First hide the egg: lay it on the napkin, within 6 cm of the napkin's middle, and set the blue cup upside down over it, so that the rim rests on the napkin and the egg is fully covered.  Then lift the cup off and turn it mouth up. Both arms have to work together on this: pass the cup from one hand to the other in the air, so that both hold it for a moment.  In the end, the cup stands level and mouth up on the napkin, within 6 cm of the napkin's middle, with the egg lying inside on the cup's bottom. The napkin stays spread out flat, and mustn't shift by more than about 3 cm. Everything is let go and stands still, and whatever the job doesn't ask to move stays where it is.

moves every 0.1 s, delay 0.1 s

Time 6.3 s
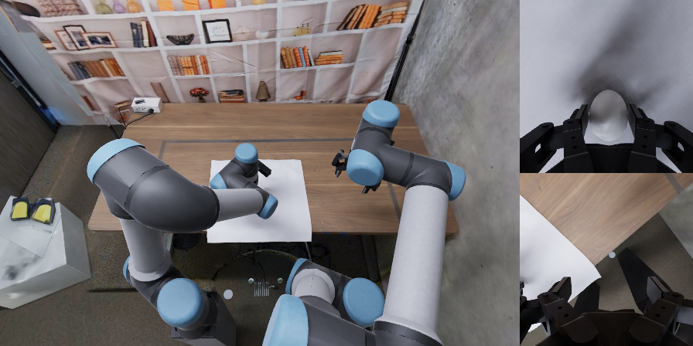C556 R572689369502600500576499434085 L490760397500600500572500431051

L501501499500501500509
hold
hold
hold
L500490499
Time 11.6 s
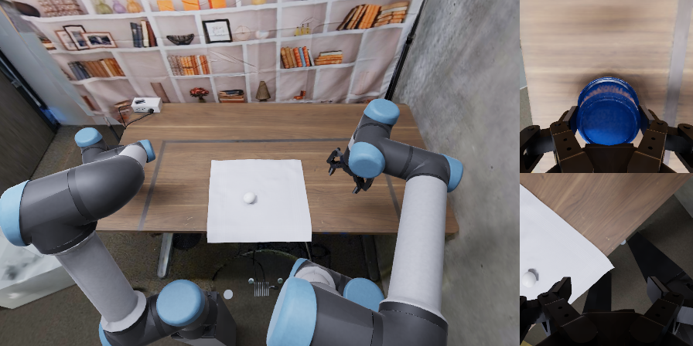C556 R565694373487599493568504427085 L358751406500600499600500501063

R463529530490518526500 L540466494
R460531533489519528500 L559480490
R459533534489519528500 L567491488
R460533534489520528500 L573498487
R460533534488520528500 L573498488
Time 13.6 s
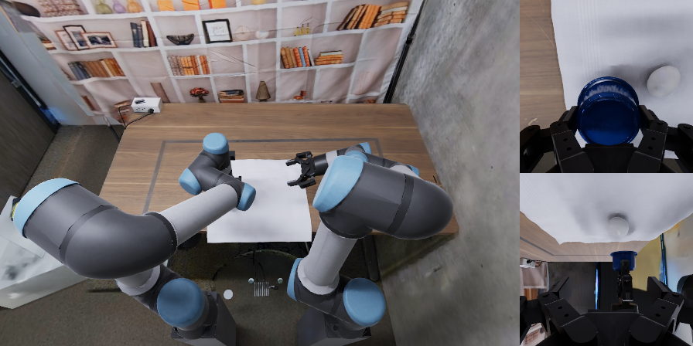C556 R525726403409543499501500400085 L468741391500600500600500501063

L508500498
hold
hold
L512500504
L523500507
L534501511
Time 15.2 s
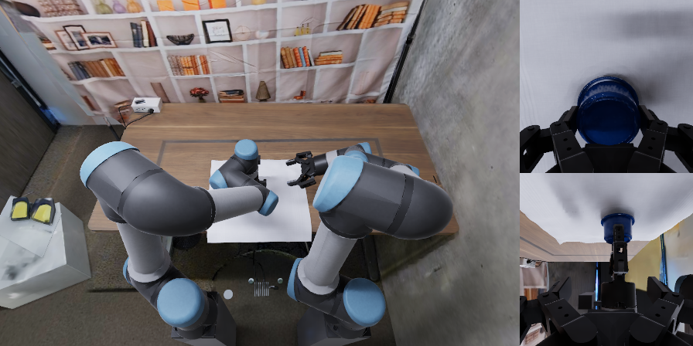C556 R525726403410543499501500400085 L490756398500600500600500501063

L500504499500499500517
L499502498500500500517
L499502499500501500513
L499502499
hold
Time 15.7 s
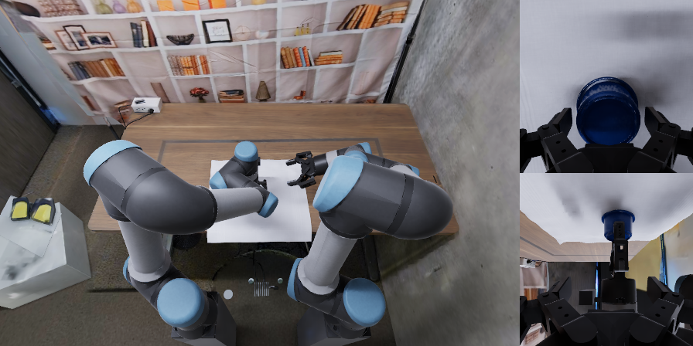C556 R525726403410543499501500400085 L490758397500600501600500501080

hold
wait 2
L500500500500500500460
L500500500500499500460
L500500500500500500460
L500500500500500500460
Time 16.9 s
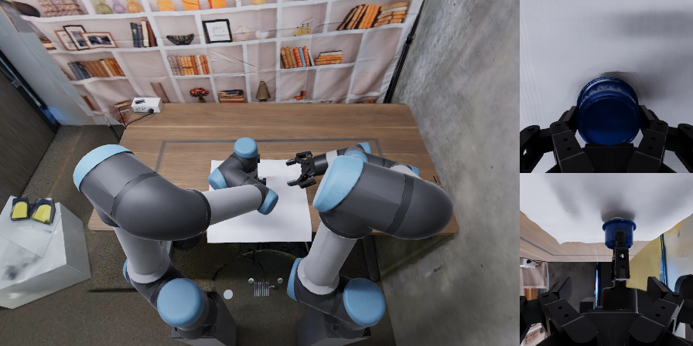C556 R525726403410543499501500400085 L490751397500600500600500501063

L520460508500500476490
L526472510500500467490
L526481510499500467490
L525489510499500467490
L524491510499500468490
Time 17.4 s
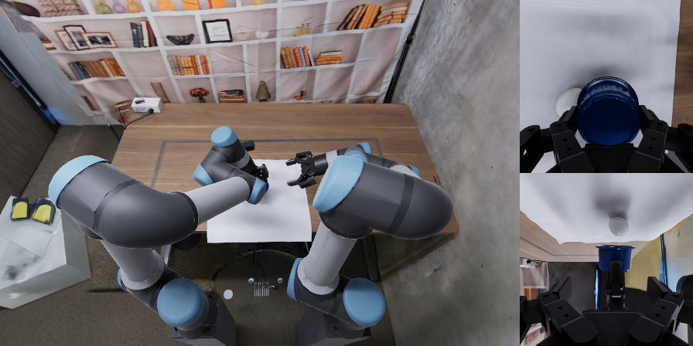C556 R525726403410543499501500400085 L499737400539592500592461501063

L521494508500499471490
L518495507500500475490
L514496505499500481490
L511496504499500484490
L506497503499499491490
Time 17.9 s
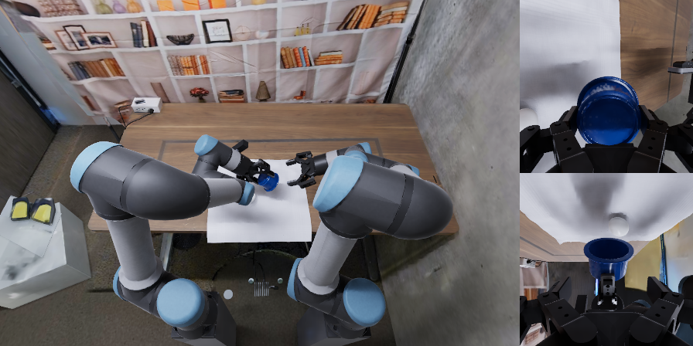C556 R525726403410543499501500400085 L508735404573568501568427500063

L502499502500499496490
hold
hold
hold
hold
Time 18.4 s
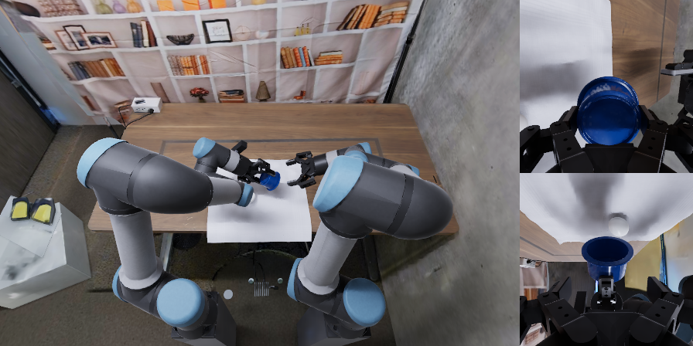C556 R525726403410543499501500400085 L509735404577564501564423501063

R490506501
R479512502
R468517502
R465518502
R467516501
R471514500
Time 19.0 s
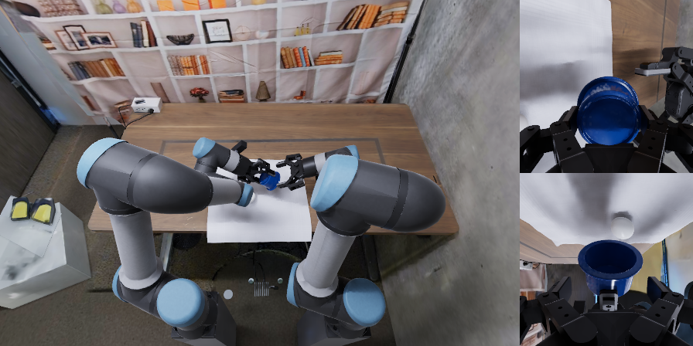C556 R514731404410543499502500400085 L509735404577564501564423501063

R479511499
R483510499
R491506499
R496503498
R500501498
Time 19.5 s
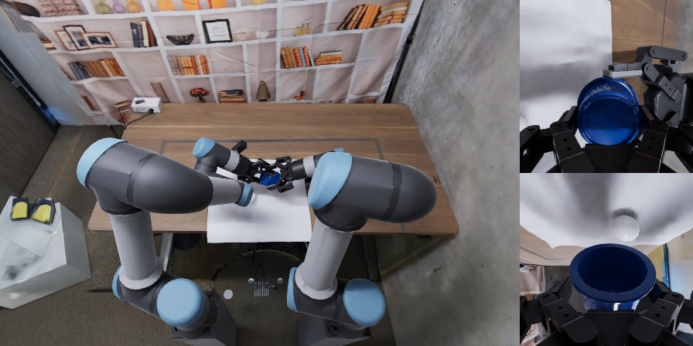C556 R506735404410543499502500400085 L509734404577564501564423501063

R500501498
hold
hold
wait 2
R500501500500500500485
R500501500500500500485
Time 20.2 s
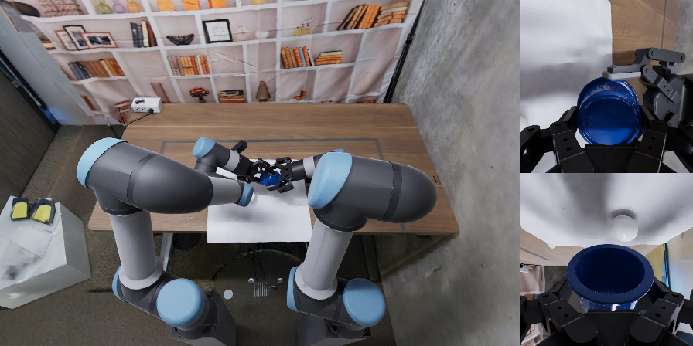C556 R506735404410543499502500400084 L509734404577564501564423501063

R500500500500500500482
R500500500500500500495
R500500500500500500460
R500500500500500500460
R500500500500500500460
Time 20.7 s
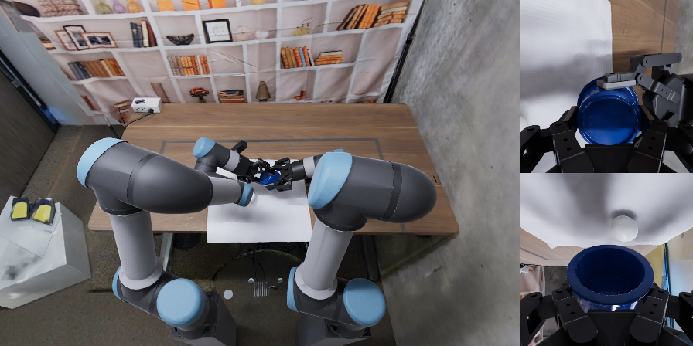C556 R507735404410543499501500400065 L509734404577564501564423501063

R499500500500500500460
hold
hold
hold
hold
L500500500500500500517
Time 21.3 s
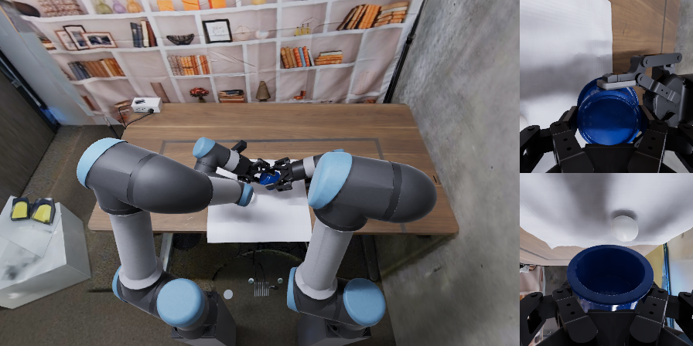C556 R506735404410543499501500400064 L509734405577564501564423501063

L500499500500500500517
L494494500500500500517
L487489500500500500512
L477481500501501501500
L471476500501502502500
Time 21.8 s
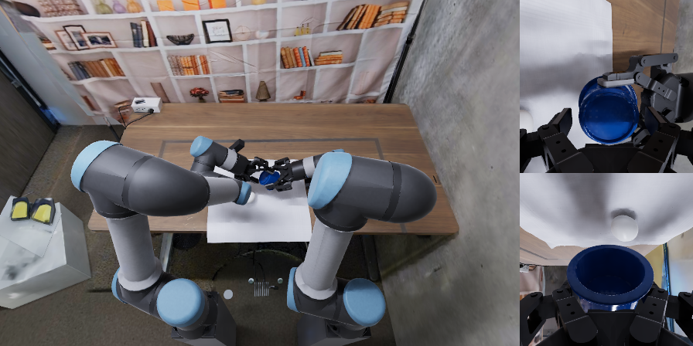C556 R506735404410543499501500400064 L506732404576564501564424501080

R501500500510495500490 L467478497505510510500
R501500500520491500490 L467483494508516517500
R501500500531486499490 L473491491511521523500
R500500501535484499490 L478496491511522524500
R501500501541481499490 L485502490512523524500
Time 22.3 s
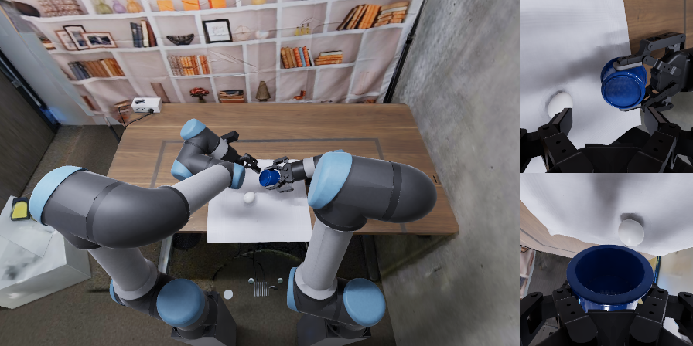C556 R506735403409542499514526404064 L492725402559581494579441481080

R501500501545479499490 L487504491512523524500
R501502501550477498490 L490508491511522524500
R501504501552476498490 L490510491511522524500
R501510500554475498490 L494519492511522524500
R501514500555474498490 L496526493511522524500
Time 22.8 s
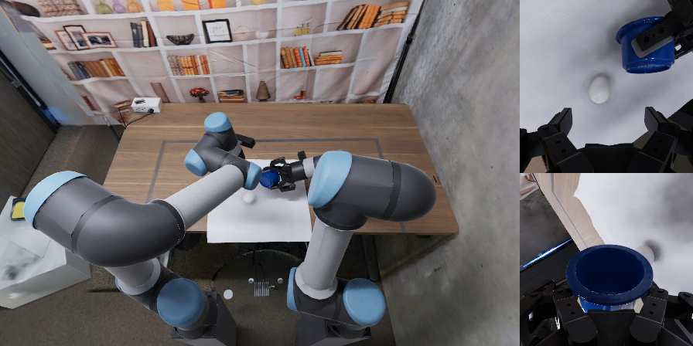C556 R506736404410543499539582458064 L486729398520598494581480445080

R501519500555474498490 L504535496507515516500
R501521501556474498490 L509540499503509509500
R501523500554474499490 L511537501500503502500
R501524500554475499490 L509531500
R501524500551476499490 L505517499
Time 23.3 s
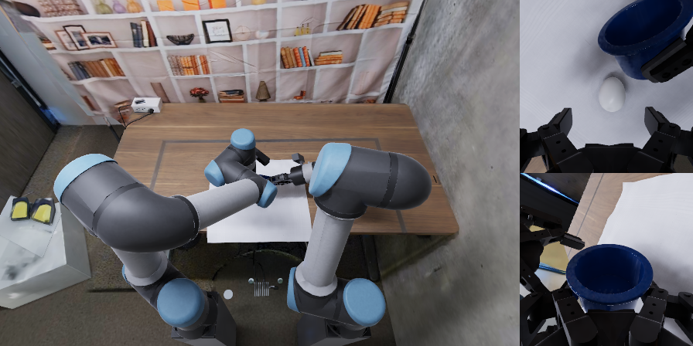C556 R506745403409542499535578552064 L489744398500600500572500431080

R502523501549478498490 L502509498
R502520501543480498490 L500502498
R502518501540481498490 L500502498
R501513501534484499490 L500502498
R501509501530486499490 L500502498
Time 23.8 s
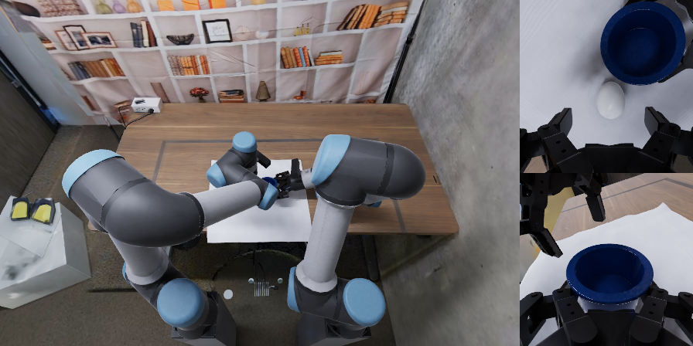C556 R506755403409542499508521597064 L489746398500600500572500431080

R501504501517492500490 L500501498
R501502501507497500490
hold
hold
hold
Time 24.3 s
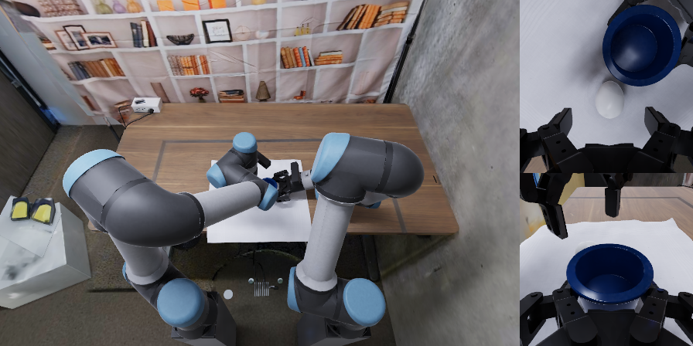C556 R506756403409542499499500600064 L490747397500600500572500430080

hold
R501504501 L501510500500500500486
R501508501 L501520500500501500486
R501510500 L501526499500501500487
R501509500 L501525499
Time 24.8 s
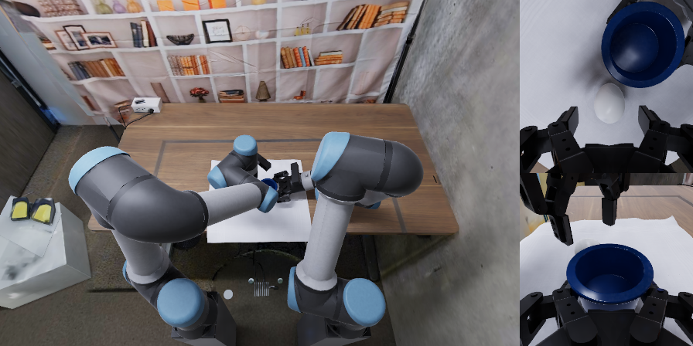C556 R507758403409542499499501600064 L490751397500600500571500430066

R501507500 L501520499
R500507501 L501517500500501500500
R500504501501499499521 L500510500
R500502500501499499521 L500507500
R501501499500499499521 L500503500500500501460
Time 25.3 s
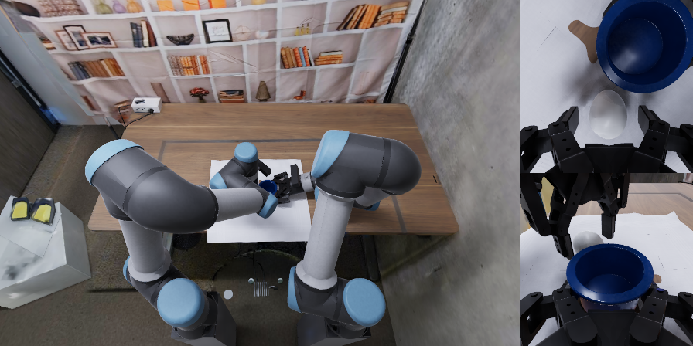C556 R507761404409542499499500600067 L490759397500600500570500429066

R501500500500500500514 L500502500500500501460
L500501500500500500460
L500500501500499500460
L500500501500499500460
L499500501500500500460
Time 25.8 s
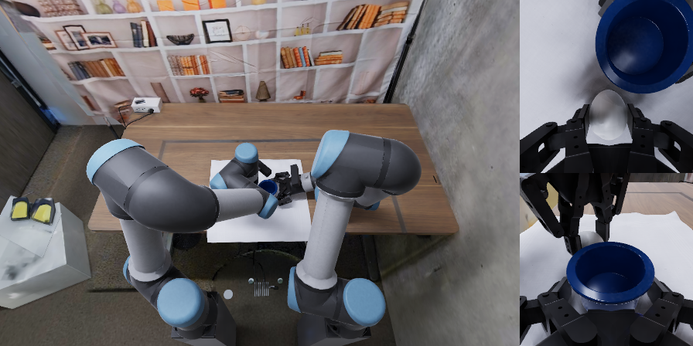C556 R507761404409542499499500600085 L490759397500600500571500429040

L500500500500500500460
hold
hold
hold
hold
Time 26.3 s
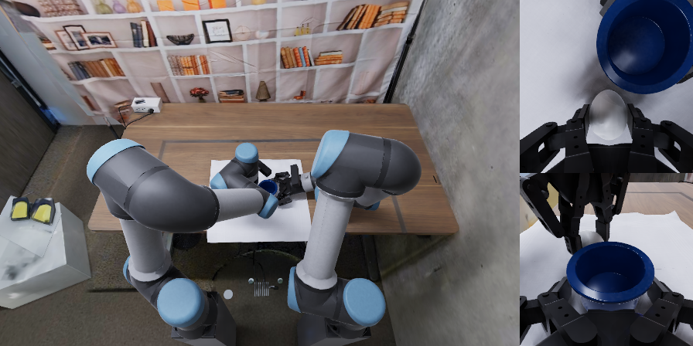C556 R507761404409542499499500600085 L490759397500600500571500429040

R510495500 L500489500
R520491499 L500478500
R533484499 L502463501
R538480500 L504457502
R543470501 L520465509
R544463500 L535478514
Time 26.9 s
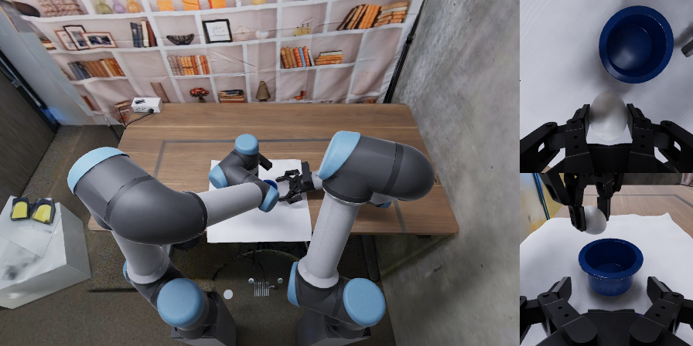C556 R519755403409542499499500600085 L491747397499600500571500429040

R538460500 L543492516
R531462500 L538498513
R522469501 L530502510
R518475501 L524502508
R509487501 L514500505
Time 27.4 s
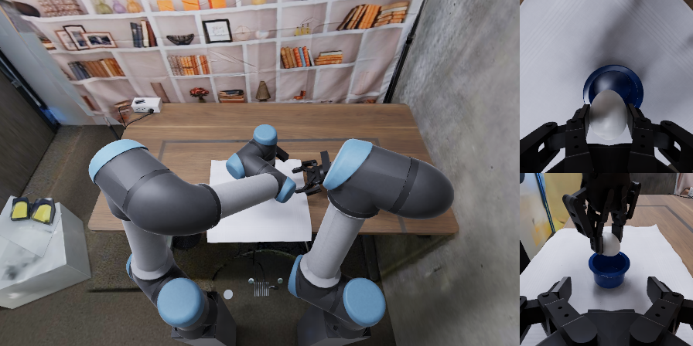C556 R533739404409542499499500600085 L506744404500600500571500429040

R504494501 L507500502
hold
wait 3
L501506500
L502513500
L502516499
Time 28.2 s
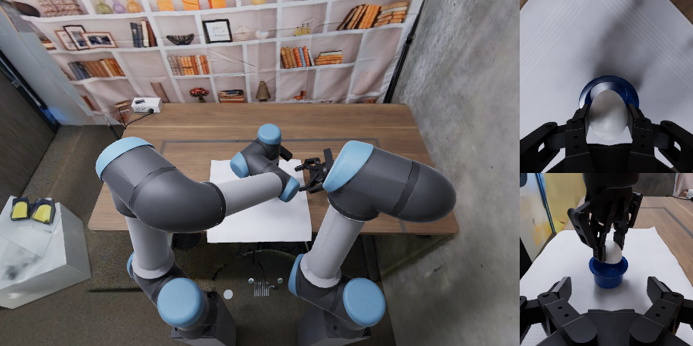C556 R535736404409542499499500600085 L509746405500600500571500429040

L501515499
L500509499
L500505499
L499502499500500500522
L499502499500500500522
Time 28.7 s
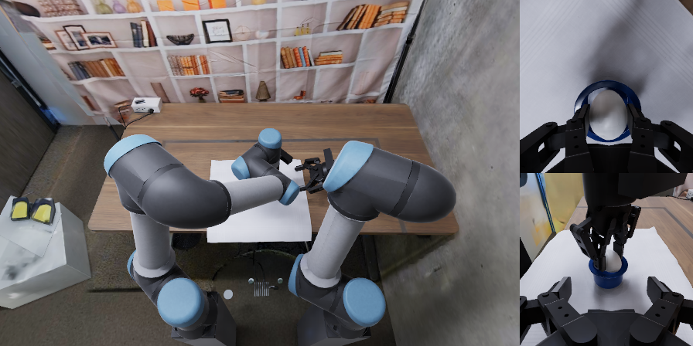C556 R535736404409542499499500600085 L509750405500600500571500429040

L499501500500500500522
L500500500500500500517
L500500500500500500505
hold
hold
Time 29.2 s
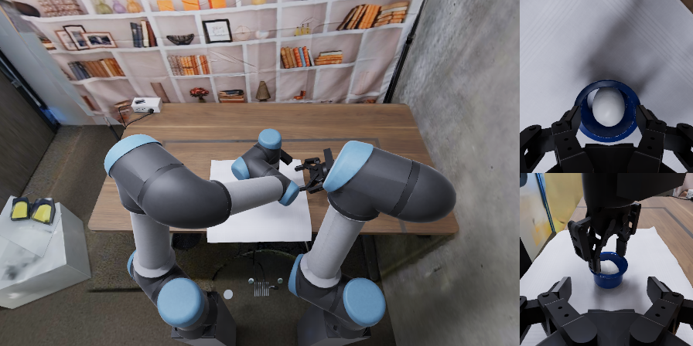C556 R535736404409542499499500600085 L509750405500600500571500429062

hold
L500489500500500500523
L500479500500500500523
L497466499500500500523
L494461499500500499511
L485459496
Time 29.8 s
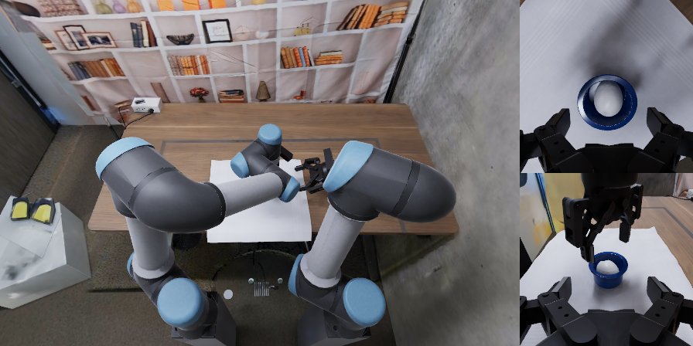C556 R535736404409542499499500600085 L509743404499600500571500429085

L478461494
L474468493
L475474493
L479481494
L482484494
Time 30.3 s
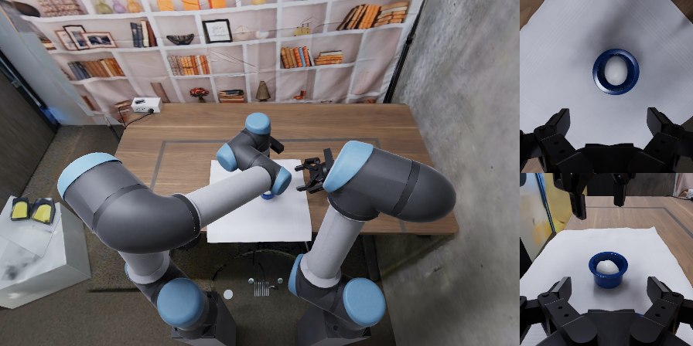C556 R535736404409542499499500600085 L499728401500600500571500429085

L489491497
L494495498
L499499500
hold
hold
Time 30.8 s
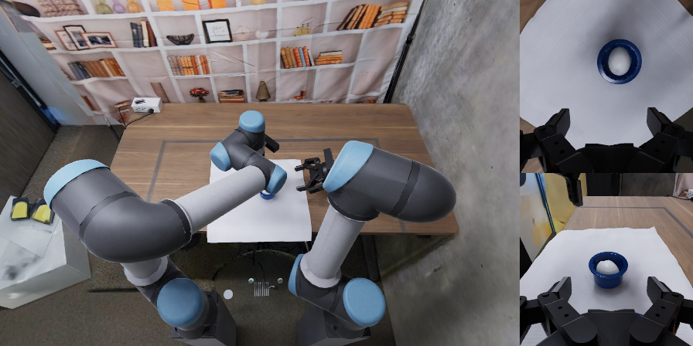C556 R535736404409542499499500600085 L496726399500600500571500429085

hold
hold
hold
hold
hold
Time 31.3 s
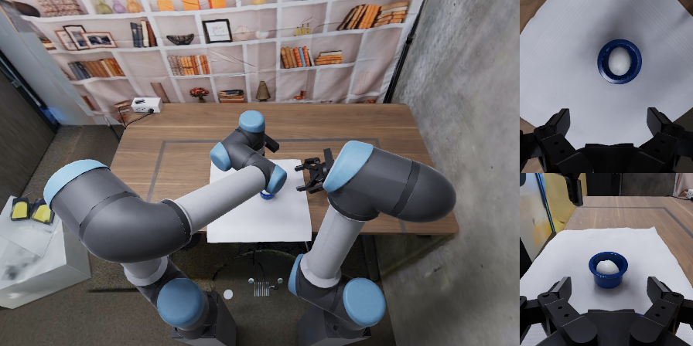C556 R535736404409542499499500600085 L496725399500600500571500429085

hold
hold
hold
hold
hold
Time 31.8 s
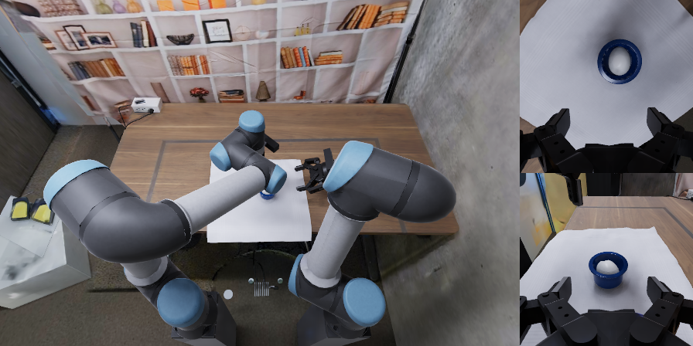C556 R535736404409542499499500600085 L496725399500600500571500429085

done
